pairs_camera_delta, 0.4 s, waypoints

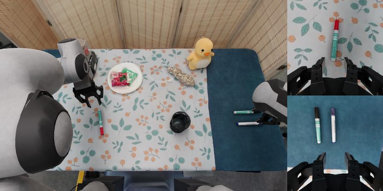R 489 82 704, 3 43 90, 1 90 -43, 40. L -249 39 831, 11 75 66, -95 28 -15, 40. Camera 861, -1 -40 -92

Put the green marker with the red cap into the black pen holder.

R: position x=-5 y=-4 z=-9 rotation rx=+1.7 ry=-1.2 rz=-0.8 grip=+1 | L: position x=+2 y=+5 z=+17 rotation rx=-1.5 ry=+4.0 rz=+3.2
